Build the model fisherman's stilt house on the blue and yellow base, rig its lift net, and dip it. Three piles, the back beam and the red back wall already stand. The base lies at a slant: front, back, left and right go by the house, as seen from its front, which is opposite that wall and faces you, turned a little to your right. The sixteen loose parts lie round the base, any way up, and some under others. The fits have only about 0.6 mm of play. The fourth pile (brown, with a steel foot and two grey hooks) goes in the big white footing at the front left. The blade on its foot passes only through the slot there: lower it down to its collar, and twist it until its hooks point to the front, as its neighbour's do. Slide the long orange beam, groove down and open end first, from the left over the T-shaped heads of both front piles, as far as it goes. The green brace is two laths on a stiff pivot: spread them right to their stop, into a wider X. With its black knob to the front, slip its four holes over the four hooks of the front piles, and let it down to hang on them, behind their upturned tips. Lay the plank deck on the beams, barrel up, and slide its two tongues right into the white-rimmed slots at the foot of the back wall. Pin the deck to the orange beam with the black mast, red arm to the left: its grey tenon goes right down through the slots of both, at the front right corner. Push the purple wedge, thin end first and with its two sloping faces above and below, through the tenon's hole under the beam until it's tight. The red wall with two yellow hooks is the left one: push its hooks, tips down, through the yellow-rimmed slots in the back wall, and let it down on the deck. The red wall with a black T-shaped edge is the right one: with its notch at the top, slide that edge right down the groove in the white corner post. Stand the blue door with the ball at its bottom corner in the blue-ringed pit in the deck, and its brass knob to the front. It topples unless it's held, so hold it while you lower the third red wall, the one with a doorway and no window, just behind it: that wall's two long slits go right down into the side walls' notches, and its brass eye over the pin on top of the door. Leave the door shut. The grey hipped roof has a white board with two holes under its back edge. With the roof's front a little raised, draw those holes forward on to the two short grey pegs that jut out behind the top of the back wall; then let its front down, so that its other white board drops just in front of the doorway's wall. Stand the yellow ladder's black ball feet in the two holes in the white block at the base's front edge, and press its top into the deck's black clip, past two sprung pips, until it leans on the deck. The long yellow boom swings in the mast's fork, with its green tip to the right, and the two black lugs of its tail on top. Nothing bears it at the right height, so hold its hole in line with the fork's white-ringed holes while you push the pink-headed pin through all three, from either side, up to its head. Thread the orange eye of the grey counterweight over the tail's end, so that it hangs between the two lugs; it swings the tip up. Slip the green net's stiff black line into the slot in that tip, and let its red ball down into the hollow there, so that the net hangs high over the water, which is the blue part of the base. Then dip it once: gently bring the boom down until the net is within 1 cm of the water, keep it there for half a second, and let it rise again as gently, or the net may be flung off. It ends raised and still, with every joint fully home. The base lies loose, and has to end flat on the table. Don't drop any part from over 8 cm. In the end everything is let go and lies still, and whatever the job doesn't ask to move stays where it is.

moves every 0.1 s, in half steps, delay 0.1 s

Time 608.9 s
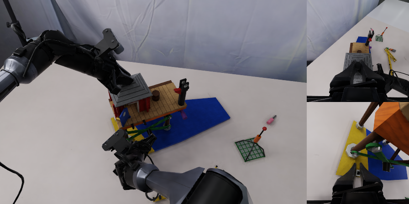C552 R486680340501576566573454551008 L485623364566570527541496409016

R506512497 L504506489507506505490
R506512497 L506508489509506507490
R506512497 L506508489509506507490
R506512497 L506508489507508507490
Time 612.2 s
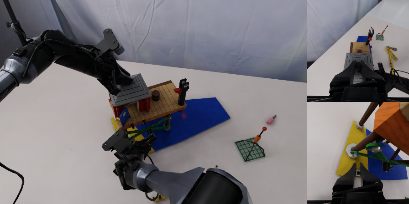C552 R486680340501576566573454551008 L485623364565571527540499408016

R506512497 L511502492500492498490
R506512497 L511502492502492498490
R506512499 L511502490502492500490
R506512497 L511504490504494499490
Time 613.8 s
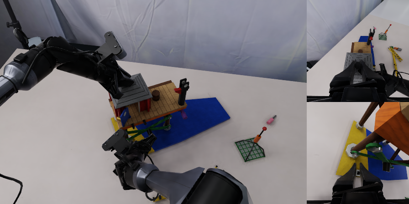C552 R486680340501576566573454551008 L485623363563570533543505410016

R506512497 L505502495
R506512497 L503500495
R506512497 L503500495
R506512497 L503500495
R506512497 L504500497
R506512497 L504500497
R506512497 L504500497
R506512497 L503500495
R506512497 L503500495
R506512497 L502500498
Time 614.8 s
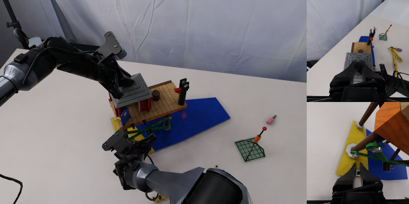C552 R486680340501576566573454551008 L485623363563570534544504410016

R506512497 L500500500
R506512497 L498500502
R506512497
R506512497
R506512497
R506512497
R506512497
R506512497
R506512497
R506512497
R506512497
R506512497
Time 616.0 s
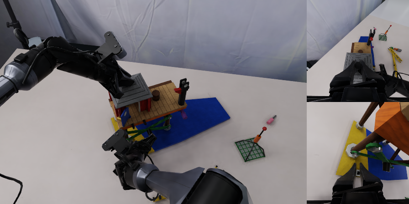C552 R486680340501576566573454551008 L485623363563570533544504410016

R506512497
R506512497
R506512497
R506512497 L496498503500498502514
R506512497 L494498503500498500513
R506512497 L496498503500498500510
R506512497 L491500510
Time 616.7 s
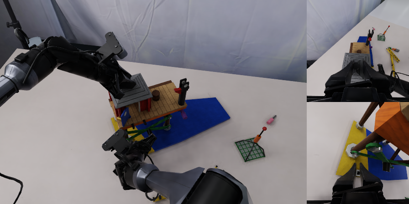C552 R486680340501576566573454551008 L486623362564570532543501410027

R508484501 L472480503
R511454502498504498500 L454460493
R508450499496502501500 L444460491503494504500
R504448497 L440464494505490503500
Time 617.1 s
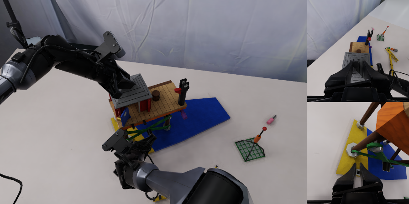C552 R487680339502576564571454553008 L485623362564570531543500410028

R501446504501502506500 L445472499507488503500
R499448506503502508500 L450482504507488505500
R497448507503502508500 L451490512507488505500
R495450507503502508500 L450494518507484505500
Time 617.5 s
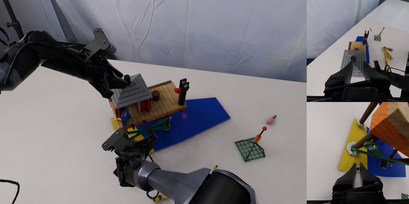C552 R487678337502579561572456554008 L481617357565570529543498410028

R495452507503502508500 L448496519507484507500
R495452507505500507500 L450494518507486507500
R493450509505500507500 L451494520509486507500
R493454509505502507500 L457498519509488507500
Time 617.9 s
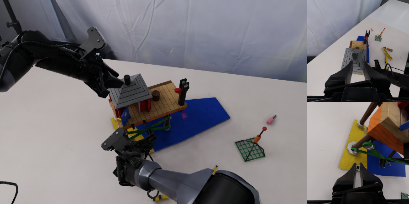C552 R487677336502580560572457555008 L478616356564570531546497411028

R496458511505502507500 L461500521509488507500
R496458511505502507500 L465500522509490507500
R496458511505502507500 L465498524509490507500
R496458513507502507500 L465498524509490507500
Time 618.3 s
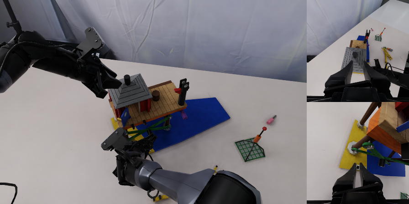C552 R487676336501580560572457555008 L477616356564570531547496412028

R496466511505502505500 L465498524509490507500
R497478509 L473498521509492507500
R501490504 L482498515507494505500
L491500508504496501500
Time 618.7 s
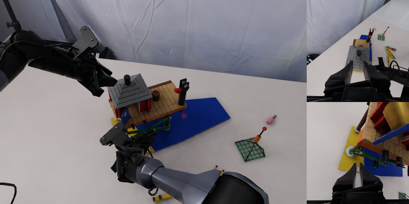C552 R486671338500579562573458554008 L474616358561571535549500413028

L497500505
hold
hold
hold
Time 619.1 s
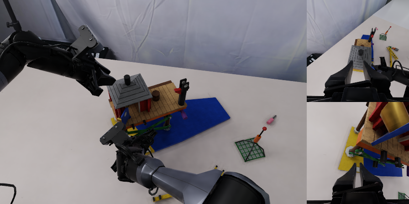C552 R486671338500579562573458553008 L473616359560571536551501414028

hold
R489500482495494507500 L473498494500490500500
R476496463488490512500 L441496487498478500500
R466496453485486517500 L424494484498470500500
R454496445481482521500 L417496479498468500500
R450496441482480523500 L417502475498466500500
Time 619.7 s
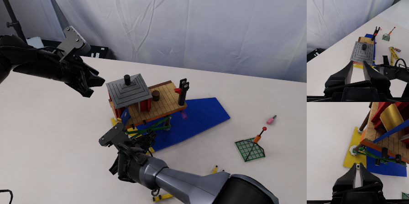C552 R485670335495581558574464556008 L466615358557571542558501419028

R450496443484480523500 L423504476498468500500
R446490446488480526500 L424508472496468501500
R442484445488480528500 L422512468498466500500
R443484451492482528500 L428514469498468500500
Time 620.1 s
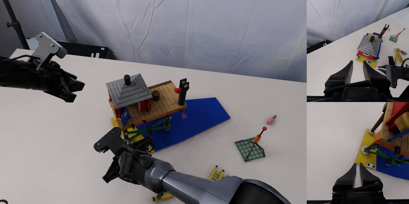C552 R478668326478585549573481566008 L451615353547571552574500433028

R441476453495484529500 L430516467498468500500
R442472455497484531500 L429518463498466500500
R447472460497486531500 L436518466498470500500
R446464466501488532500 L435522462498468500500
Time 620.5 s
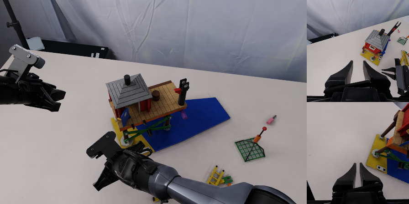C552 R469664319462582543569494572008 L439617347537572559585500448028

R447458472506490534500 L432526459500466500500
R454458477507492531500 L439526462500468500500
R459452486511496533500 L441528459500468500500
R464448494514502534500 L440532455500466500500
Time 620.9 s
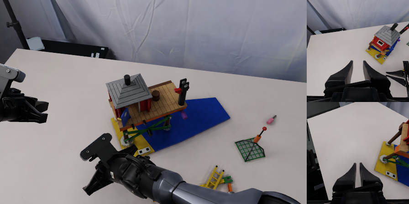C552 R462658315447574542567505575008 L428621340525572565593500464028

R469450499513502530500 L446530458500470500500
R481450507517508528500 L446536456500468502500
R490448516520514525500 L446538454500466502500
R497454519520516521500 L450536458500468502500
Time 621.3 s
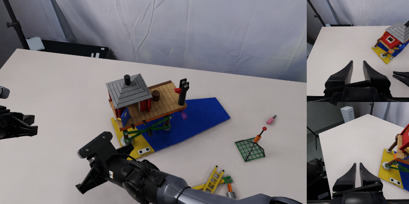C552 R459651316438563547567510574008 L420625333515572568598500479028

R513456532521524517500 L455536461502470500500
R529456542525530514500 L457536461502472500500
R549464551526538508500 L471526474502480500500
R562470555523542502500 L486512488500490502500
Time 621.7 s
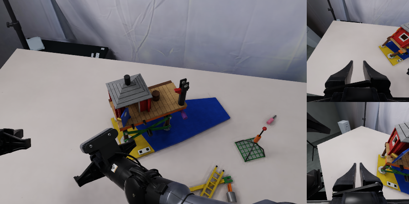C552 R460643321439549562575511565008 L412632325501571571600500498028

R569484551517542495500 L493502497
R568494545513538492500
R561500537511532490500
R548502533509526490500
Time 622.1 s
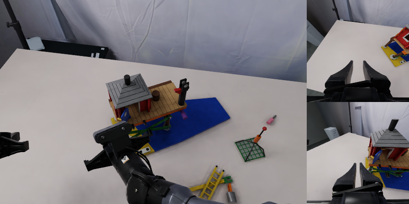C552 R469640329453544576586506550008 L410632324498570571600500502028

R536502533507522493500
R528502532505516493500
R513502530503510495500
R505504528503506495500
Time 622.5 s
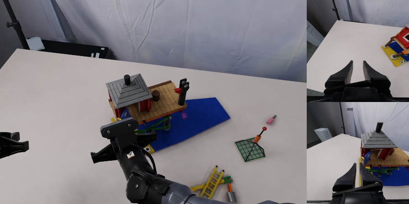C552 R475639333464543583592502539008 L410632324498570571600501502028

R498506525
R496508523
R494508523
R493508521
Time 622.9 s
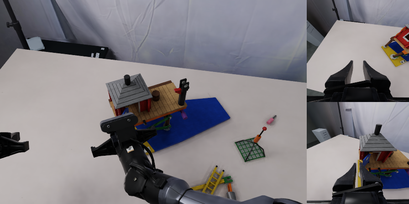C552 R475639337465542584593501538008 L410632324498570571600501502028

R494510515
R497510509
R499510504
R499510504
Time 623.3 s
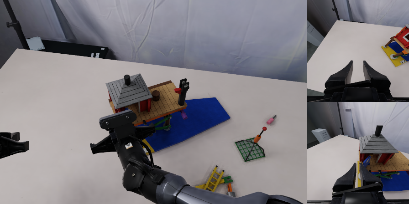C552 R474639339465542584593501538008 L410632324498570571600501502028

R499510504
R499508504
R501506504
R500502502
hold
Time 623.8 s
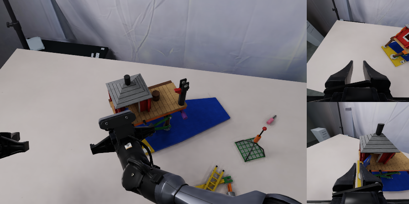C552 R474640339466543584593500538008 L410632324498570571600501502028

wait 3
R499498508
R496498513502498500500
R499498516
R503500516
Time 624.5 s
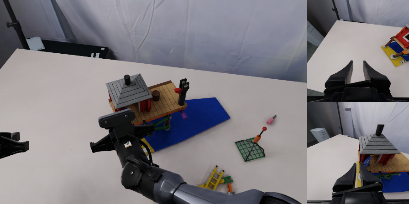C552 R474640340467542584593500537008 L410632324498570571600501502028

R508498511
R511498506
R514500502
R516500499
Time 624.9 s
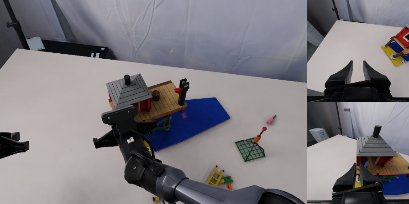C552 R476639343467542585593499537008 L410632324498570571600501502028

R518500499
R518496499
R520496499
R520496499
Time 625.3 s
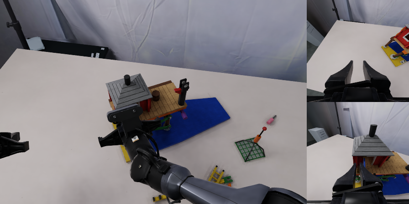C552 R479640344467542585593499537008 L410632324498570571600501502028

R520496499
R518498499
R518498499
R518498499
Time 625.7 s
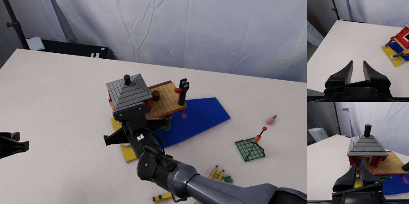C552 R482640345467542585593499537008 L410632324498570571600501502028

R518496501
R518496501
R515498504
R513498506
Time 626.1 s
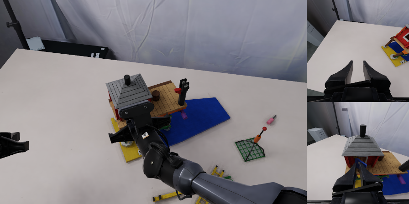C552 R485640347467542585593499537008 L410632324498570571600501502028

R510498509
R508498511
R506498511
R502498514
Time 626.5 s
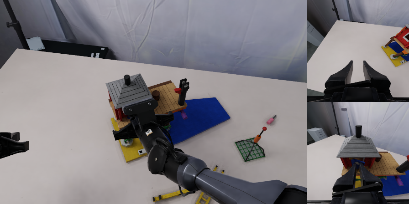C552 R487640349467542584593499537008 L410632324498570571600501502028

R498500511
R495502509
R494504511
R495504509
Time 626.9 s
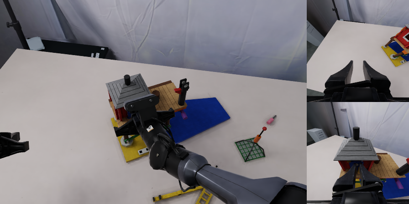C552 R488639351466542584593499537008 L410632324498570571600501502028

R497502505
R496502499
R496502499
R496502499
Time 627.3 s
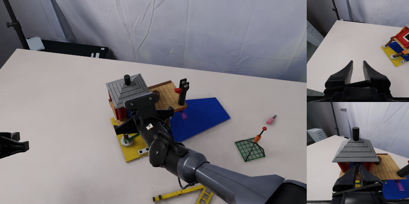C552 R487639352466542584593499537008 L410632324498570571600501502028

R498502498
hold
hold
hold
hold
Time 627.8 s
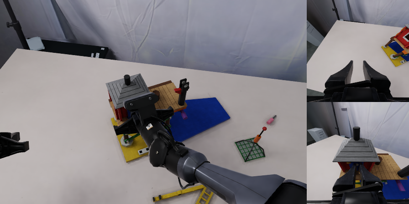C552 R487639352465542584592499538008 L410632324498570571600501502028

hold
hold
R506496477 L530492507497508494526
R515494455 L557484513494516489526
R516492451 L559480513494516489514
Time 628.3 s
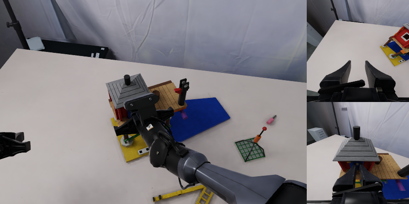C552 R488640351465543584592499539008 L413632325501570571600500499046

R521484454 L566482505492516489500
R528480461 L575486498488518490500
R534476460 L582486494486520490500
R528480471 L558490494489514494500
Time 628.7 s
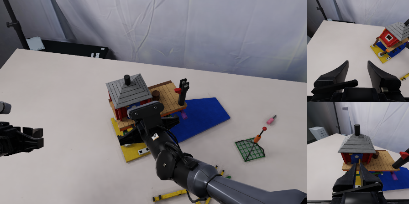C552 R491638344465543583592499539008 L425628325514572568599493487053

R541476477 L557494489488514498500
R556470483500502502500 L566496481486518502500
R570464482498500502500 L577496475485520505500
R553472487 L556498483488514504500
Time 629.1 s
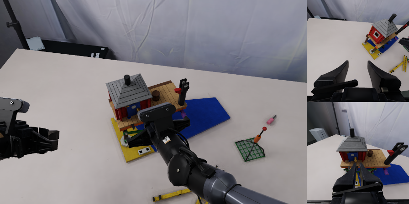C552 R498634341465542584592500538008 L437627323523575562597490477053

R556480485496500501500 L555498491491512510500
R566484483494502501500 L564496495492514515500
R580482481494504499500 L578494495493516517500
R558486484 L555496499494510515500
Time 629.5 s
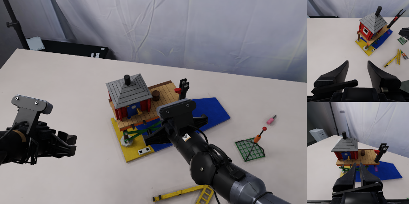C552 R506630340465543583593501538008 L447627320526578557595492468053

R558490482494504499500 L555496503498506514500
R567494479492506499500 L566498505498506514500
R579494477490508500500 L581496509500506514500
R560496480494504499500 L558496509502504512500
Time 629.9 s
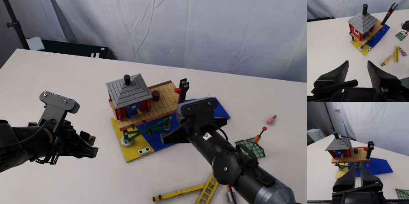C552 R519628338469547583594504534008 L460626320523581553592499461053

R559500476494506499500 L558502507502502512500
R566502471492508499500 L564500506504502512500
R578502469491510497500 L578504507504504512500
R557502474494506499500 L558504507504502510500
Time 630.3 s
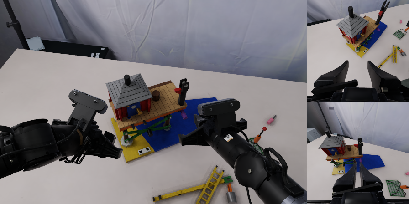C552 R529627335472550582596505529008 L470626321521582553591504458053

R554504471492508499500 L560506504503502508500
R561506466490512502500 L565510501505502507500
R573506462488516502500 L579512499506502509500
R556506468492512501500 L559510500505502507500
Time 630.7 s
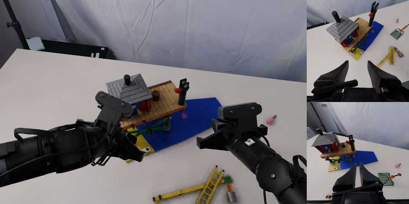C552 R541627331478554581597506522008 L484628321520581554589508455053

R553506465492512499500 L557514499505502507500
R558508460492516499500 L562518498505502505500
R567508454490518500500 L576522495505502505500
R551508463492514501500 L557518499503500506500
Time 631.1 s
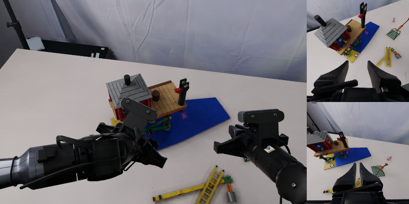C552 R552627326486558580599506513008 L495631319520581556588511453053

R548508460492514499500 L556522495503500506500
R551510453492518499500 L562526494505500503500
R562510447492522499500 L573530490505502503500
R548510458494516499500 L556524493
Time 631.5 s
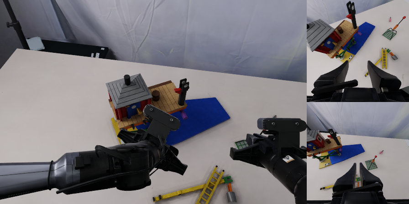C552 R562628319494561579600506503008 L506635318520580556587512452053

R545510454494516499500 L555528491505502503500
R546510448491520497500 L561534490
R553512439491524497500 L571540486505502503500
R540512451492518499500 L553532489
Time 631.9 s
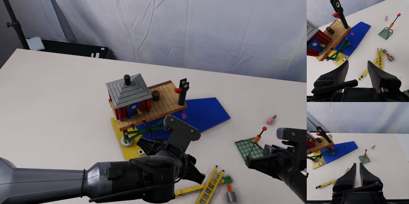C552 R571628312504564577599505491008 L516640315520580557586514450053

R536512449492518499500 L551534490
R535514443491520497500 L555540487502502500500
R540514435491524497500 L562548484
R528514449493518497500 L549538488
